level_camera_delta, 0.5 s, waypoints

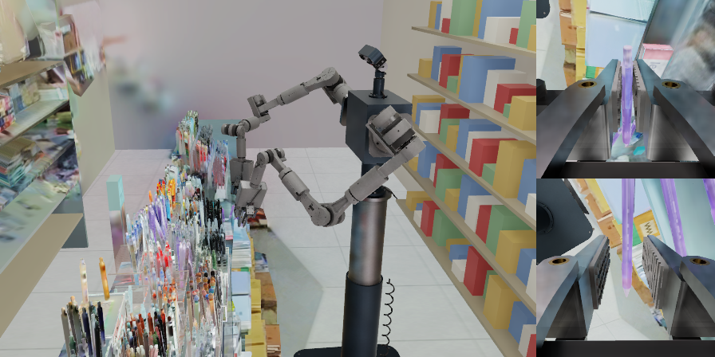R -112 864 2051, 0 100 1, -92 0 40, 25. L -102 836 1798, -26 91 33, -95 -17 -27, 8. Camera 912, 0 34 94, 100 0 0

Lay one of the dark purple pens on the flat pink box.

R503508506501500500501 L479511513498501499493
